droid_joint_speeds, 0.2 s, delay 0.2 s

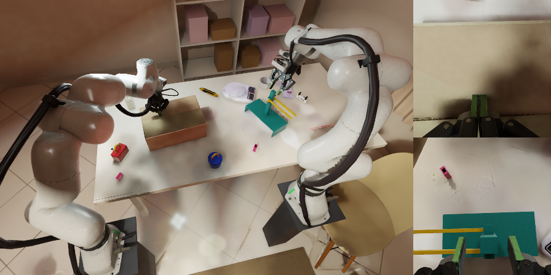R joints -26 7 14 -115 24 102 -130, 503 -484 254, -20 47 -86, 93 36 -2, 50. L joints -33 29 4 -100 -3 129 -31, 581 148 145, 1 -2 -100, 9 -100 2, 0. Camera -306 84 1084, 57 -13 -81, -23 -97 0

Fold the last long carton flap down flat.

[0.02, 0.02, 0.00, -0.05, 0.01, 0.08, -0.01, 0.42, 0.00, 0.00, 0.00, 0.00, 0.00, 0.00, 0.00, 1.00]
